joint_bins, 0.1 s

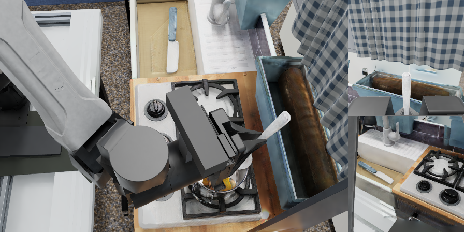R joints -42 108 47 59 -62 -1, 415 -177 303, 94 34 -1, 34 -94 0, 7. Camera 280 -356 745, 4 46 -89, 100 -8 1

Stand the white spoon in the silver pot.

128 133 127 131 128 127 0
